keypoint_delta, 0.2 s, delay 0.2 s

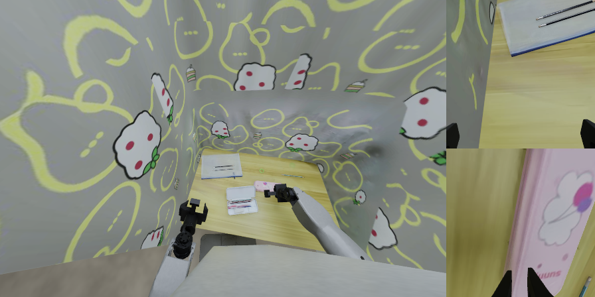R 357 831 240, 1 95 31, -4 -31 95, 11. L -135 717 146, 4 59 81, 98 15 -16, 89. Base. Camera 910, 1 82 58, 100 -1 0

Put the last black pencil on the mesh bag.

R413505451494497509492498500 L500500500496499501504501499
